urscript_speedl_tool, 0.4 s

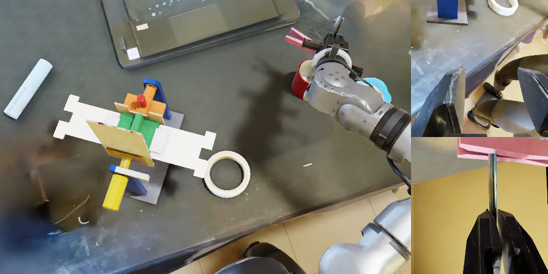R 229 740 420, 24 51 83, -96 0 28, 5. L -174 836 -25, 45 54 71, 89 -24 -38, 47. Camera 979, 0 95 30, 100 0 0

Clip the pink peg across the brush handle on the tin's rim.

speedl(in_tool([0.020, -0.001, 0.013, 0.00, 0.00, 0.00]), a=5) # right
rq_move(255) # right
speedl(in_tool([0.000, 0.000, 0.000, 0.00, 0.00, 0.00]), a=5) # left
rq_move(101) # left
